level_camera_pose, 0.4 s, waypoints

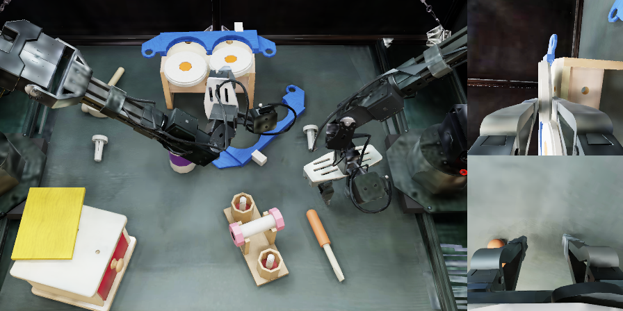R 232 833 449, 10 97 -24, 94 -1 34, 41. L 1 701 665, 19 13 97, 7 99 -14, 16. Camera 857, 2 84 55, 100 -2 0
R558708362510597476594499534041 L500675416519513597507599486016

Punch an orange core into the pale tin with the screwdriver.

R556703362508597476594500534042 L490659419527544586532580449000
